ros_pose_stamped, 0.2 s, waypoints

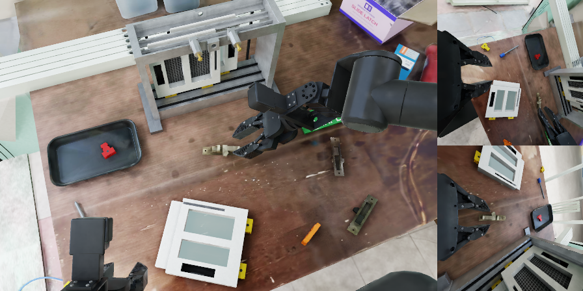R 500 -126 38, 21 58 -79, 94 -33 1, 40. L 285 180 137, 40 -13 -91, -33 -94 -2, 43. Camera 155 50 783, 42 -15 -89, -34 -94 0
right_pose: {position: {x: 0.4997, y: -0.1261, z: 0.0380}, orientation: {x: -0.770, y: -0.548, z: -0.270, w: 0.185}}
right_gripper: {position: 0.0402}
left_pose: {position: {x: 0.2850, y: 0.1796, z: 0.1370}, orientation: {x: 0.962, y: -0.166, z: 0.214, w: 0.028}}
left_gripper: {position: 0.0431}

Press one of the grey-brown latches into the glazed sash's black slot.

right_pose: {position: {x: 0.4968, y: -0.1142, z: 0.0231}, orientation: {x: -0.777, y: -0.540, z: -0.268, w: 0.184}}
right_gripper: {position: 0.0404}
left_pose: {position: {x: 0.2849, y: 0.1688, z: 0.1396}, orientation: {x: 0.947, y: -0.199, z: 0.251, w: 0.030}}
left_gripper: {position: 0.0436}
